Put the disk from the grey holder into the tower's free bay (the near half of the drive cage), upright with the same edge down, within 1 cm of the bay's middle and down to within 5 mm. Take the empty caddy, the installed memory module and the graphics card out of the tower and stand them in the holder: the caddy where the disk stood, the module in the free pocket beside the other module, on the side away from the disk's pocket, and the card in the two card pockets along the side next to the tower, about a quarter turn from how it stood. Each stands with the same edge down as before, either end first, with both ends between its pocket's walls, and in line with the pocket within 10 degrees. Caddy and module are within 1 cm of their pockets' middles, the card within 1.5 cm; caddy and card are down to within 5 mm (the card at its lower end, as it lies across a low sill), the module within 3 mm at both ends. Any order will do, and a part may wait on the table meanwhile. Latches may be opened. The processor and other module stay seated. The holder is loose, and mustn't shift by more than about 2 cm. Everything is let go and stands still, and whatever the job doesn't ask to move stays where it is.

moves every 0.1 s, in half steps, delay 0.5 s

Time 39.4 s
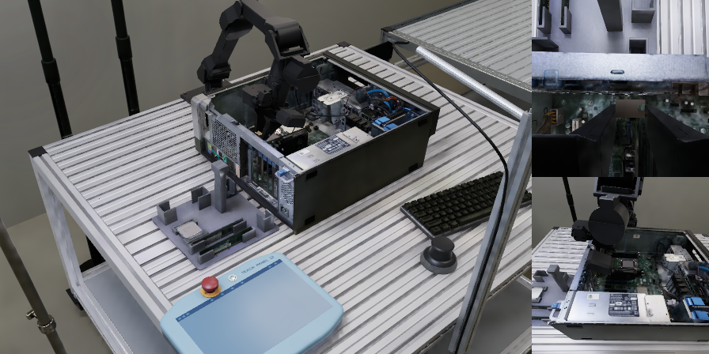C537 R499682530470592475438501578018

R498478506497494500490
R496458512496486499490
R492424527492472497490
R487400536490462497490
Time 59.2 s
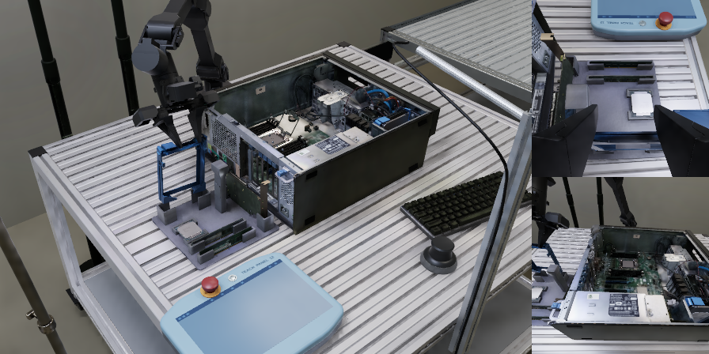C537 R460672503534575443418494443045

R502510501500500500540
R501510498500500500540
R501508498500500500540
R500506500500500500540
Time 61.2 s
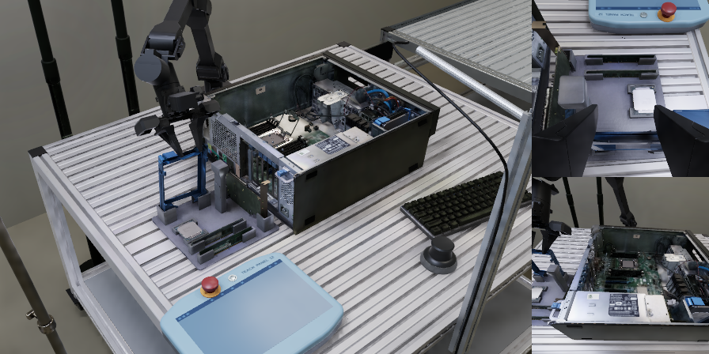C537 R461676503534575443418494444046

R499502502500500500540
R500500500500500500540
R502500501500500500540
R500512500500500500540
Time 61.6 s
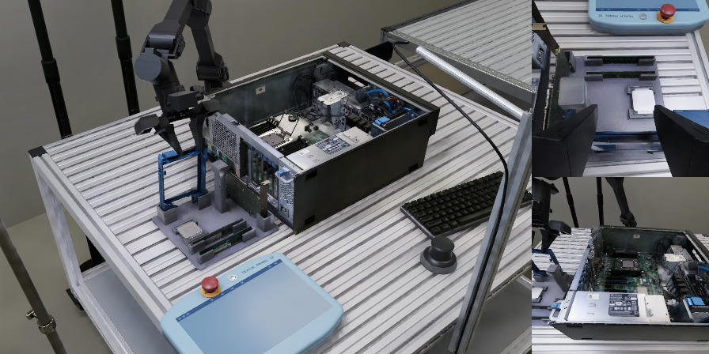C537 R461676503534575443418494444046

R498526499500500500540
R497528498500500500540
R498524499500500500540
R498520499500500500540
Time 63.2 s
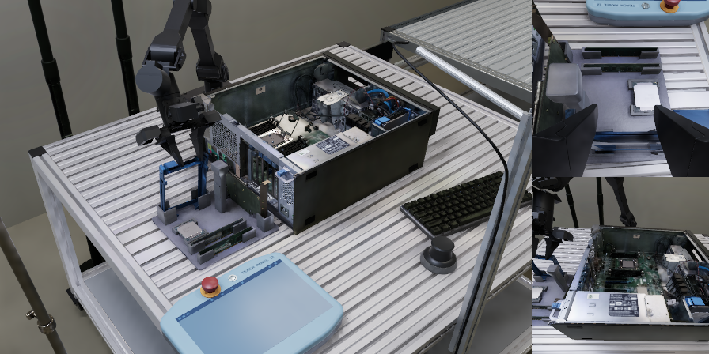C537 R460683503534574443418494444043

hold
R500500500
hold
hold
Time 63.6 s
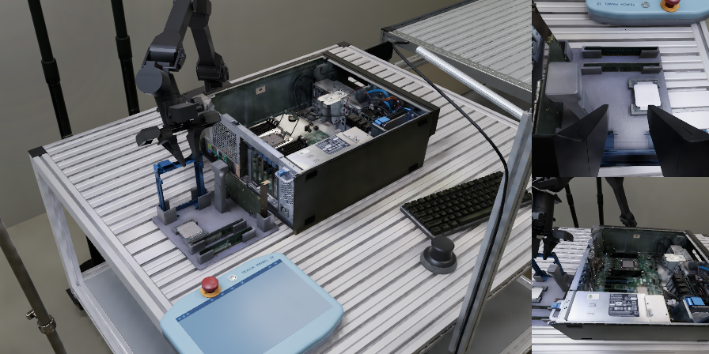C537 R460683503534575443418494444029

R497486508
R492474514
R489458517500502500508
R490452520500502500508
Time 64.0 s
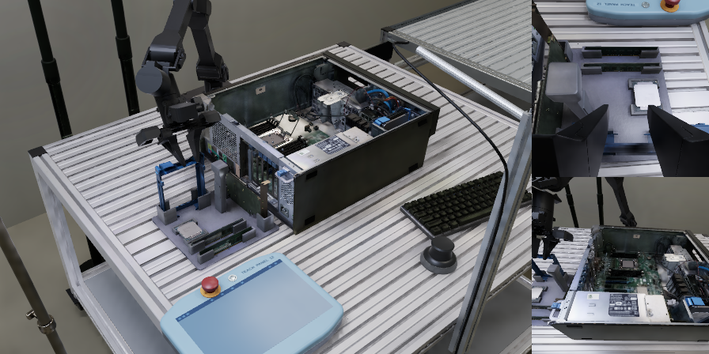C537 R460683503534575443418494444029

R489440524500504500535
R486430527499508502529
R487440523499508502530
R491458518500506500511
R495480509500502500507
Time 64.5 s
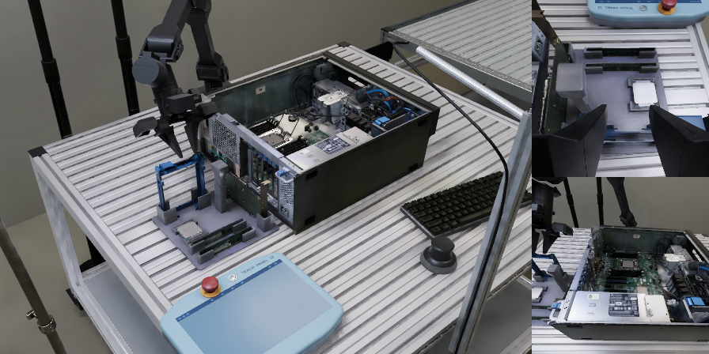C537 R459676506534575443417495444038

R498492503
hold
hold
hold
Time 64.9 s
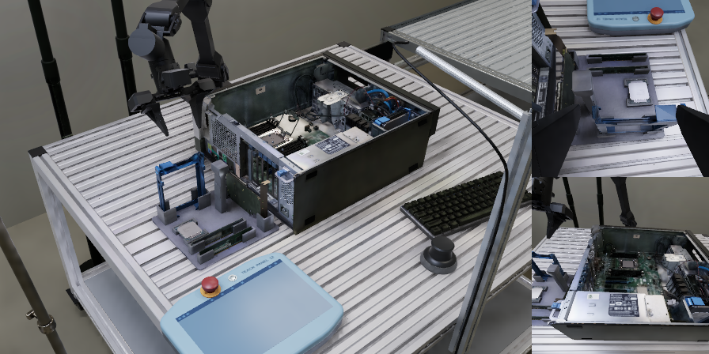C537 R457665510531575441415494447082

hold
hold
hold
hold
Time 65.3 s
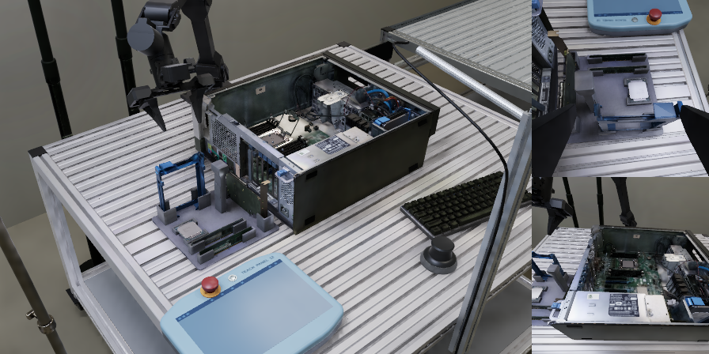C537 R456664511531575441415494448079

hold
hold
hold
hold
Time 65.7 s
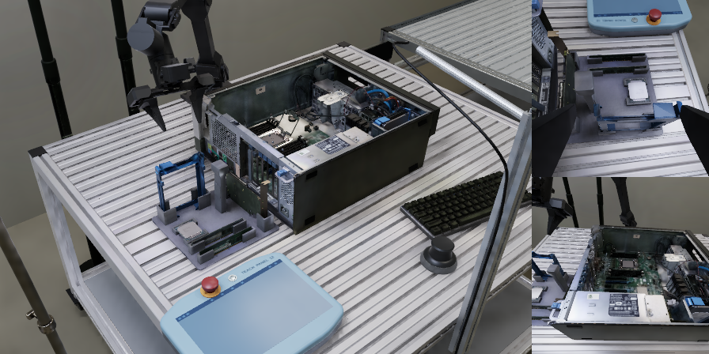C537 R456664511531575441415494448079

hold
hold
hold
hold
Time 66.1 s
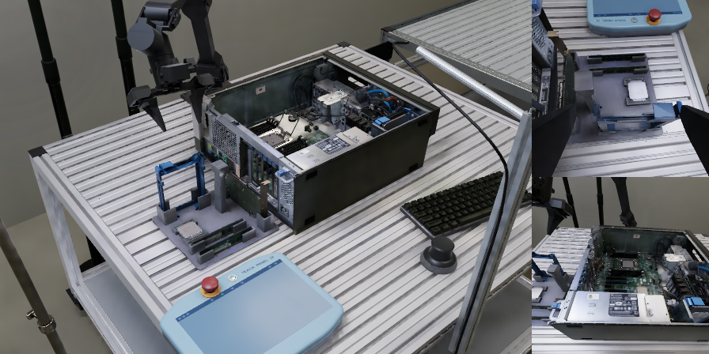C537 R456664511531575441415493448079

done
